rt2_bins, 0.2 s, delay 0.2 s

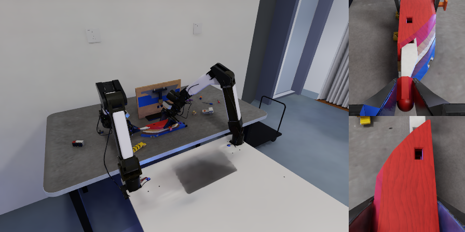R 305 5 49, 0 70 -71, 100 1 1, 54. L 321 155 56, 3 -86 -52, -100 -3 -2, 15. Camera -577 430 666, 75 -43 -49, -50 -87 0

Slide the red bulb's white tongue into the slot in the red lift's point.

0 128 128 128 128 128 128 217 128 124 128 127 127 128 226
